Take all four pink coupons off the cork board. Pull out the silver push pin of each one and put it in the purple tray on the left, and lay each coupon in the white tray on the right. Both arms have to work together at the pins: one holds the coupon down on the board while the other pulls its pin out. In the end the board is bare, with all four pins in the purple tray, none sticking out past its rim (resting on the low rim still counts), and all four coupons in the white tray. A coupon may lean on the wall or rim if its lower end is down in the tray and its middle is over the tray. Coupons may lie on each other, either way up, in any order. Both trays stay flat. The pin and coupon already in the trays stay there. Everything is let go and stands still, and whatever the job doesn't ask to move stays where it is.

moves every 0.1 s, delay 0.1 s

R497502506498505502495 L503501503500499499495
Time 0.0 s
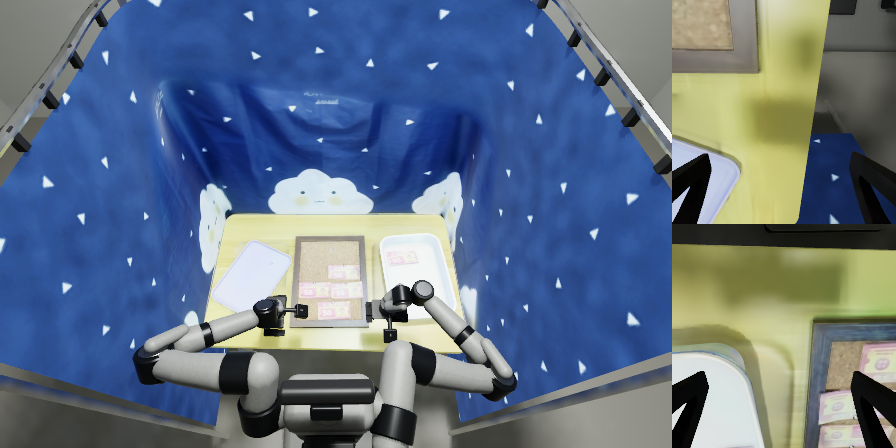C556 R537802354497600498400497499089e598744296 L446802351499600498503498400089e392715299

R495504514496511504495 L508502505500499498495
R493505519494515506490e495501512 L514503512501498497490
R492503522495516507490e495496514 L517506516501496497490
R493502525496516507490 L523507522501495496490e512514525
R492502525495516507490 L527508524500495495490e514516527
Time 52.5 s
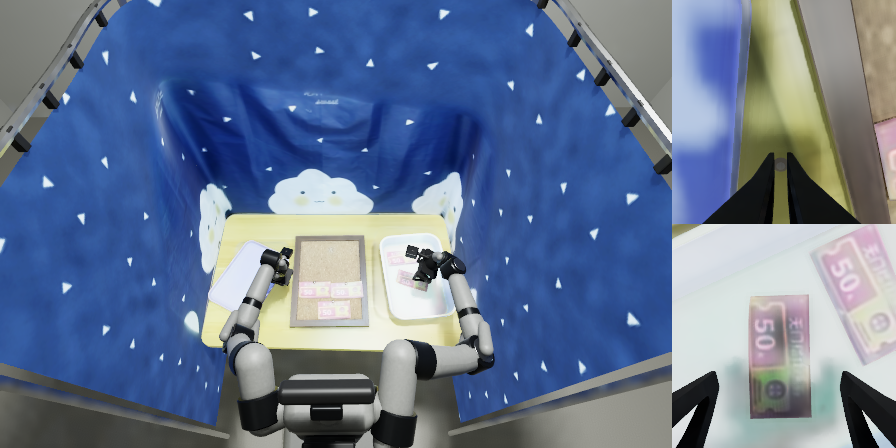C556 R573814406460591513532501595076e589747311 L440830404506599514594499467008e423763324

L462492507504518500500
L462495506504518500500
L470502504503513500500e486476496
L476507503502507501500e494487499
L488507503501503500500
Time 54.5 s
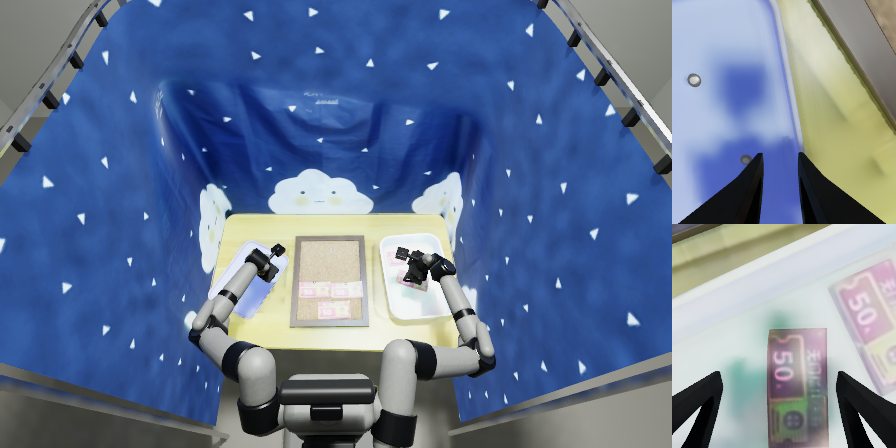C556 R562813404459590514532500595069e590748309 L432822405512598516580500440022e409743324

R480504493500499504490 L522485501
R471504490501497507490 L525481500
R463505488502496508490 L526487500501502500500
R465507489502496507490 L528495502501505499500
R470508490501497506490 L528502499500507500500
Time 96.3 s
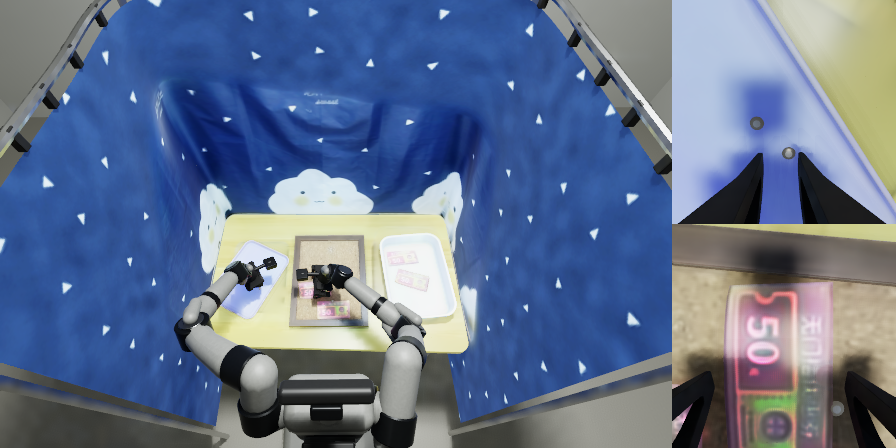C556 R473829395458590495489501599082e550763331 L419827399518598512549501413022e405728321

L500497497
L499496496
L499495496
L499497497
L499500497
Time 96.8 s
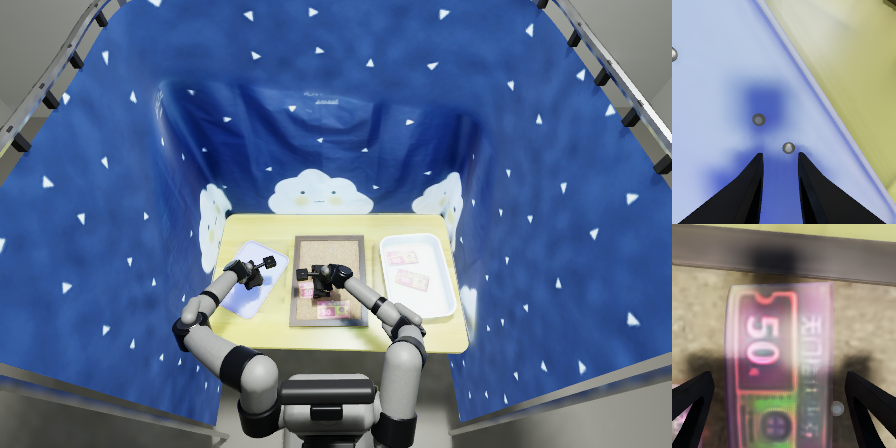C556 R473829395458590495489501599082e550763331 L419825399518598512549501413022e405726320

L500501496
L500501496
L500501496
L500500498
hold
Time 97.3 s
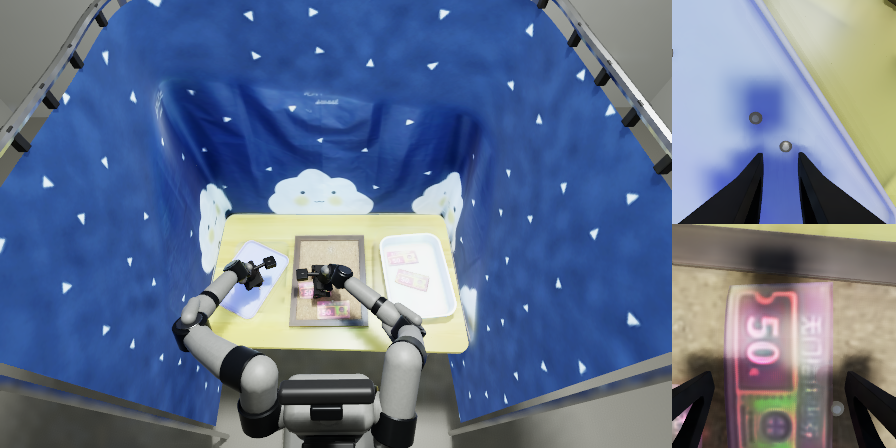C556 R473829395458590495489501599082e550763331 L419825398518598511549501413022e405726320

Le497504498
Le497504498
hold
L498502499
hold
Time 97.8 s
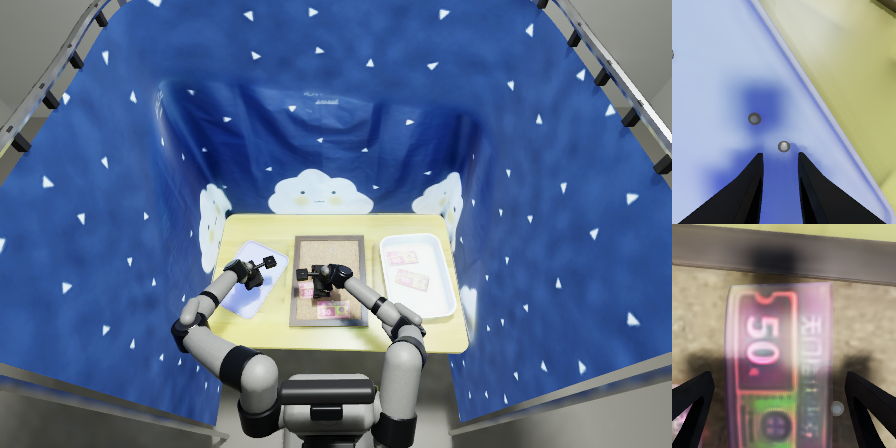C556 R473829395458590495489501599082e550763331 L420824398519598511549500413022e404727320

R500502500
R500504501500499500500
R500505501 L501498502
R500505501500499500500 L501498502
R499504500
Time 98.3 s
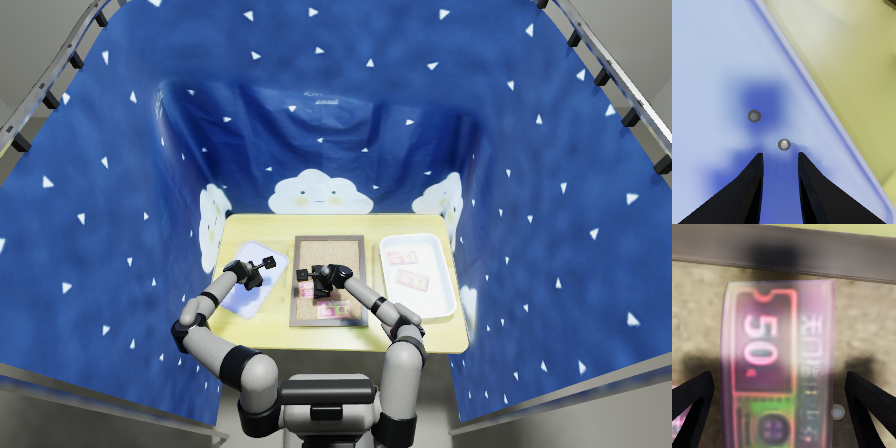C556 R473831395458591494487501599082e549763331 L419825398518598511549500413022e404727319

R499505500
R500504499
R500502499
R500502499
R500502499
R500502499
R500502499
R501502499
R500502499
R500502499
R500502499
R500502499502500500500
R501502499
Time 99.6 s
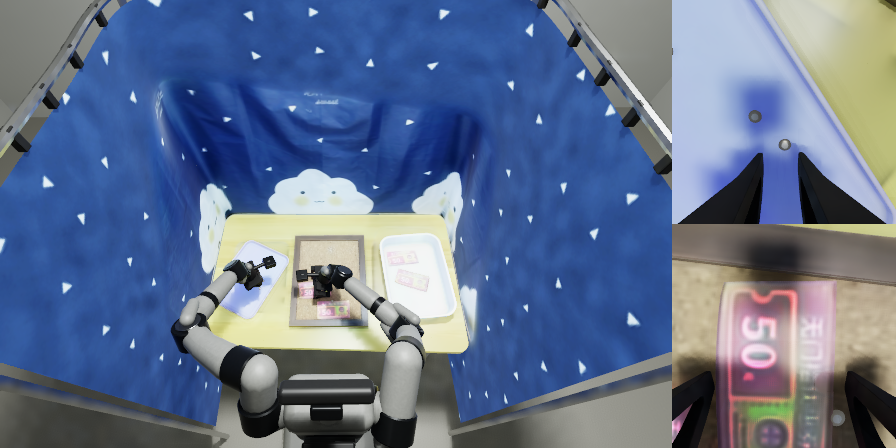C556 R473832395458590494486500599082e548763331 L419824398518598510549500413022e404727319

hold
hold
hold
hold
R501500500499500500500
R501500500499500500495
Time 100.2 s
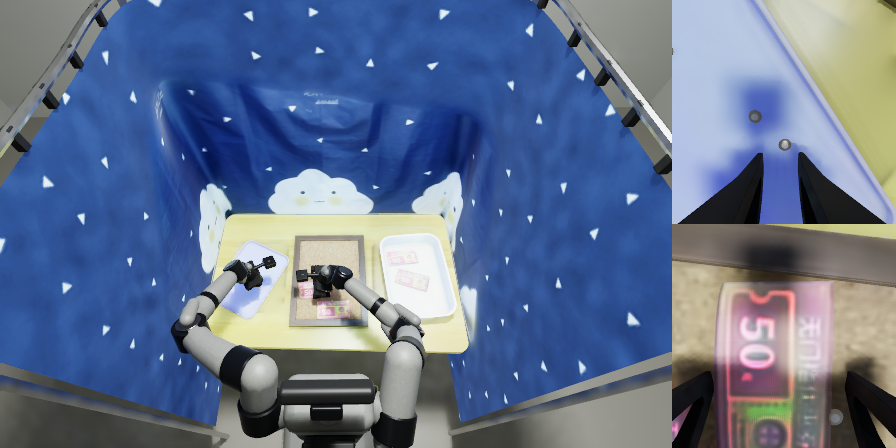C556 R472832396457590496487499599082e549763331 L419824398518598510549500413022e404727319

R500500499499500500495
R500500500500500500495
R500500501500500500495
R500499501500500500495
R500499501500500500495
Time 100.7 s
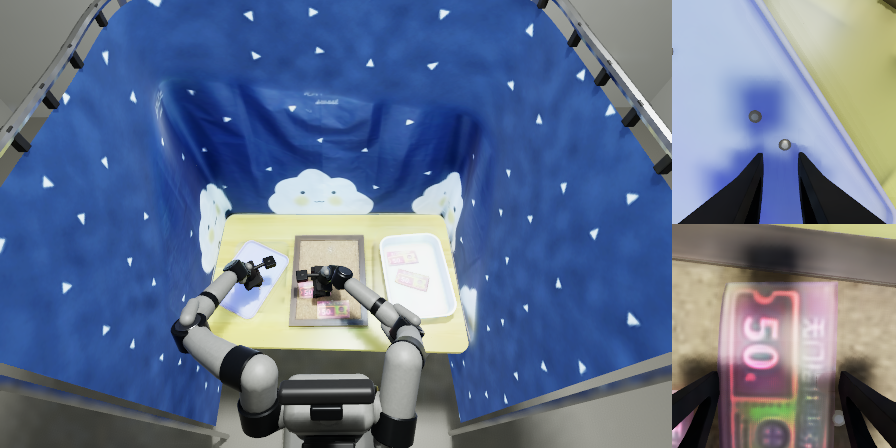C556 R472832395457590495486499599073e549763331 L419824398518598510549500413022e404727319

R500500501500500500495
R500499501500500500495
R500500501500500500495
R500500501500500500495
R501500501500500499495
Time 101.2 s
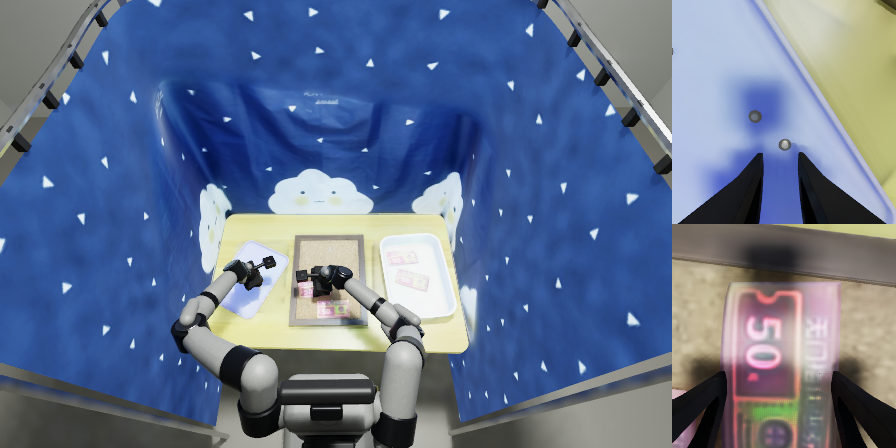C556 R472832395457590495486499599064e549763331 L419824398518598510549500413022e404727319

R501500501500500499495
R501499501500501500495
R501500501500501500495
R500499501500500500495
R500499501500500500507
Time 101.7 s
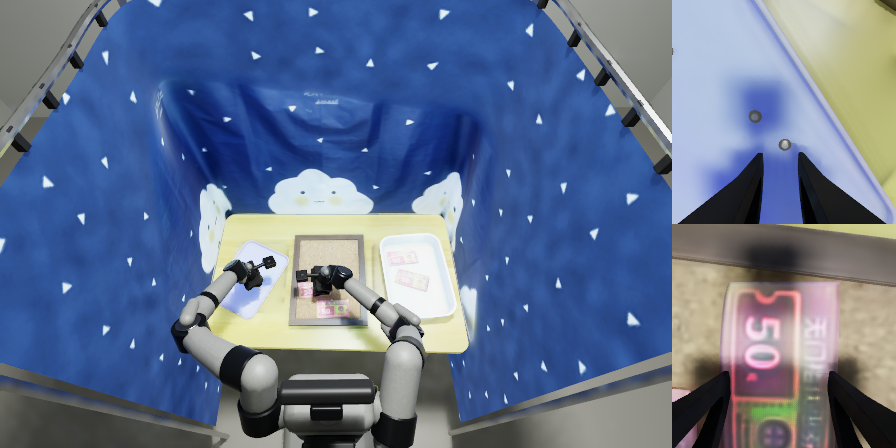C556 R472832395457590495486499599060e549763331 L419824398518598510549500413022e404727319

hold
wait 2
R501494500
R502489500
R506485500 L503500500
R506481501 L505500500
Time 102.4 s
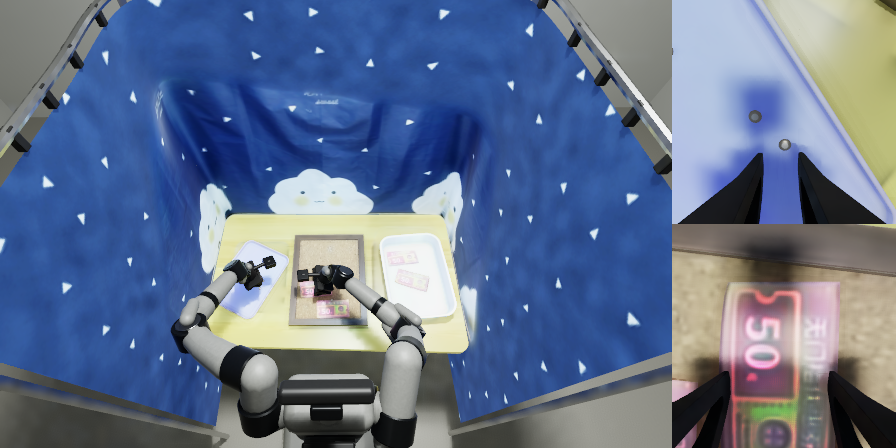C556 R474831396458591496487499599060e550763331 L419824398518598510549500413022e404727320

R513477500499502501500 L510501501500501501500
R522474500499504500500 L515501502
R516482501 L513500502
R519483503500502500500 L512500502
R524482500499503501500 L512501501
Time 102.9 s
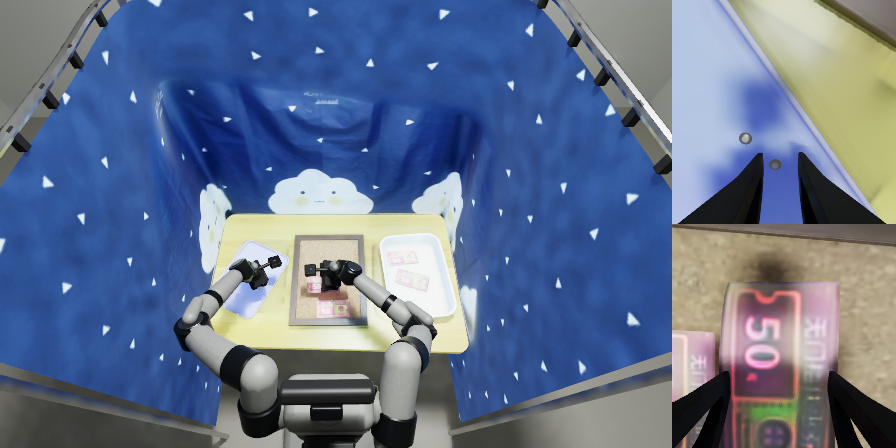C556 R482822397459591497491499600060e558759330 L424825399518598510548500412022e405728321

R532479501499504501500 L515501501499500501500
R522486502 L513501501
R520492500499502500500 L514501501
R525494499499503501500 L515501501
R533495499499504501500 L519501502500499501500
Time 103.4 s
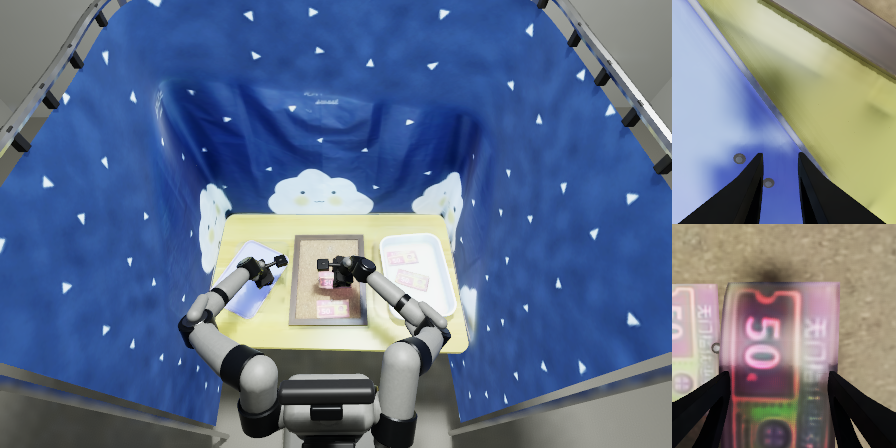C556 R494816398458591500497499600060e566756327 L429825400517598509549500413022e408728323

R523497501499503500500 L517500501
R519499498499502501500 L517501501
R523498499499502502500 L515501501
R534499500499504501500 L518501501499500501500
R522499500 L514501501
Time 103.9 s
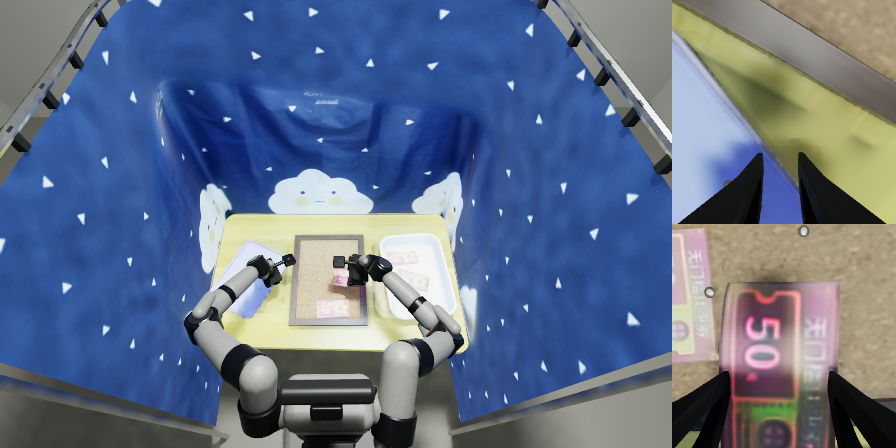C556 R510815400458591503504499600060e574754323 L437825401516598509549500413022e410730325

R518499498499502501500 L515500502
R522497499499502502500 L515501501
R533499500499504502500e513501487 L518501502500500501500
R522499500e509502491 L514501502
R517501496499501501500 L513500502
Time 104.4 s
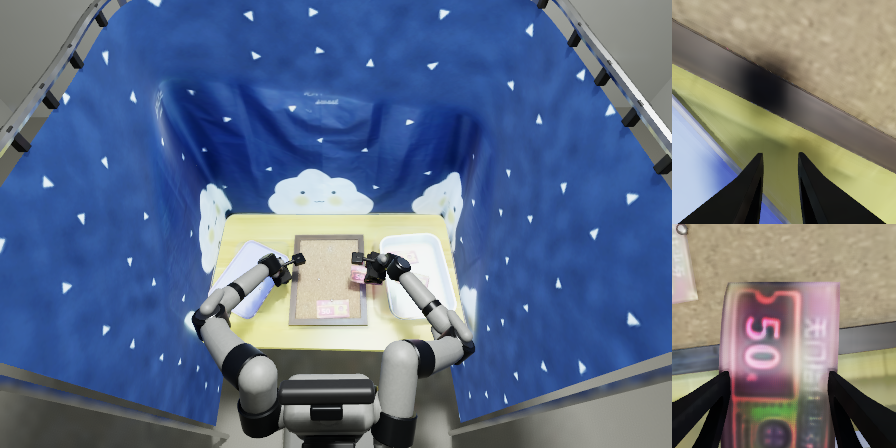C556 R526815403459591506513499599060e580752318 L446825401516598508548499412022e414731328

R520499497499501502500 L513501503
R532500499499503501500 L517501503500499501500
R522499500 L514500502
R520500499499502501500 L513500502
R524499499499503502500 L513500503500499501500
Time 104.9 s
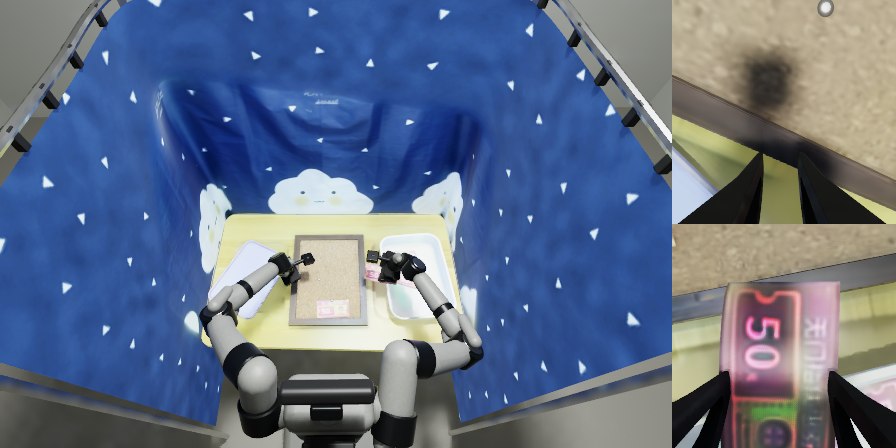C556 R538814404459591509517498598060e584751315 L454825402515599507547499412022e418733331

R534501499498504501500 L518500504
R523500500 L516500503
R518500500499502501500 L513500503500500501500
R523499500499503502500 L512502503
R534500500499504502500 L518502503
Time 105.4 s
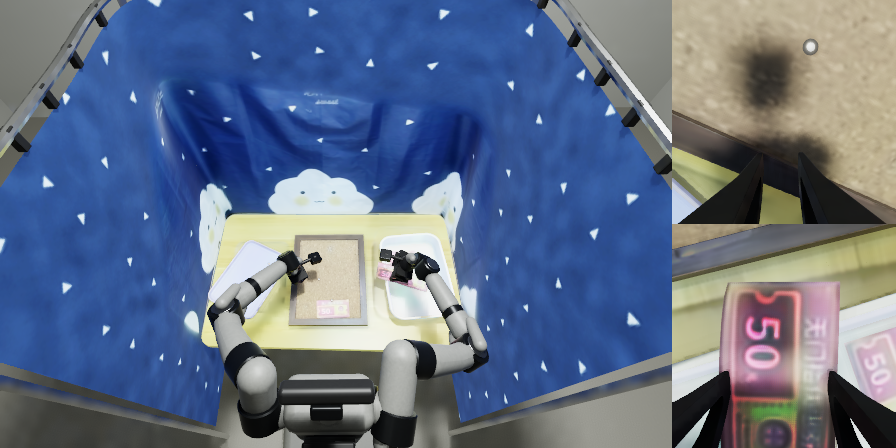C556 R551815405460591510523499597060e587749313 L460825403514599506548499412022e423734333

R522499500 L514500503
R518502499499503501500 L511501503
R523503501499504502500 L511503504
R532506501499505501500 L517505504500499502500
R519502500 L514503502
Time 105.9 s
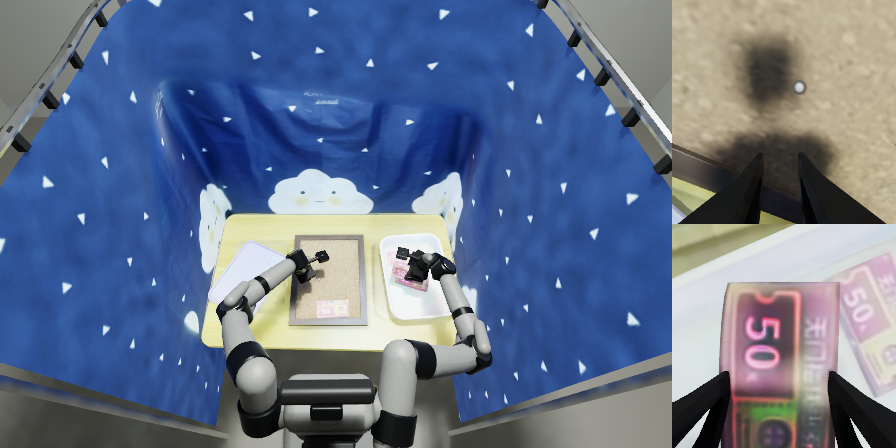C556 R567816407461591513532500595060e588749312 L468825404513599506548499412022e428736336

R506513499 L514504502
R505527500 L513507503e510510502
R504525498 L510507502e508510501
R497518498 L513507498
R494513502 L510507500
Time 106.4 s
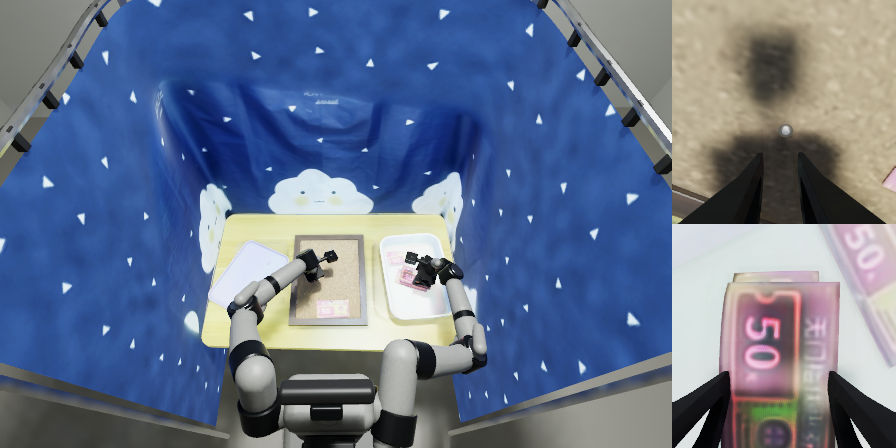C556 R574826405461591513534501594060e586752312 L475827406512599507548500412022e434739337

R496511503 L508506501
R496510502 L507504500
R496504503501499501523 L503502500
R497500502501499501523 L499502501
R497497502501499501513 L497502501
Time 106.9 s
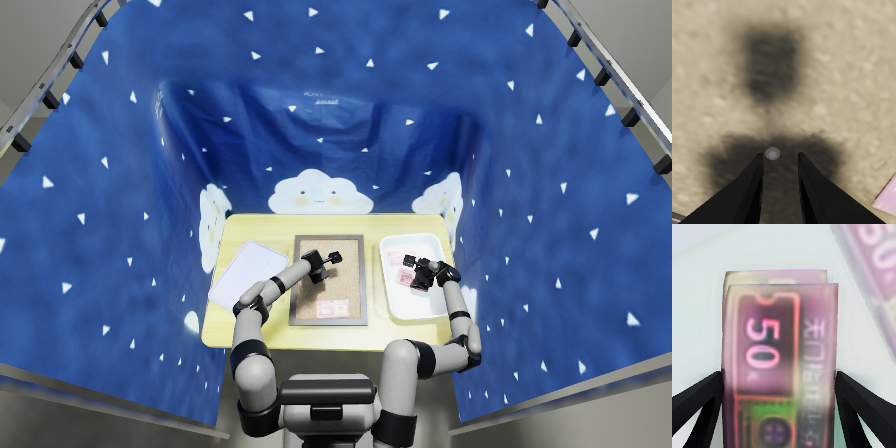C556 R573831406460591513533501594075e584754314 L479829406512599506548500412022e437740338

R498497502 L498502501
R497498502
R497498501
R498490500
R498481500
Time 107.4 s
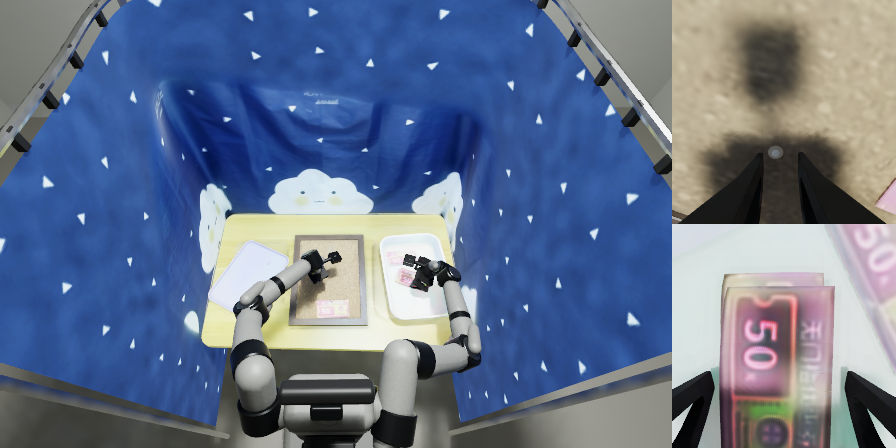C556 R573830406460591513532500595082e584754314 L478829406512599506548500413022e437741338

R500476500
R501477499
R500478500
R499482500e504496497
R498486500e503498497
